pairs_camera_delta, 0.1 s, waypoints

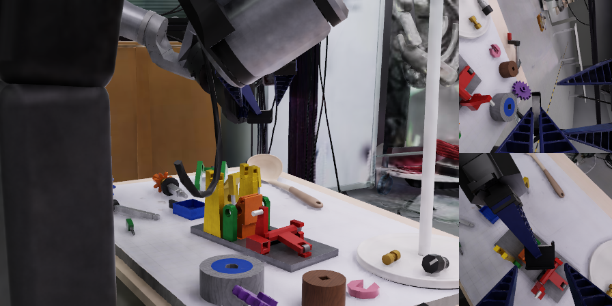R 46 -85 1051, 10 62 78, 99 -2 -11, 55. L 46 -63 1084, 43 49 -76, -9 -82 -57, 8. Camera 385, 0 -98 -21

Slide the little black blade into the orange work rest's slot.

R: rotation rx=-0.2 ry=+0.0 rz=+0.1 grip=+1 | L: position x=-1 y=+0 z=-1 rotation rx=+0.1 ry=-0.4 rz=+0.4 grip=-8
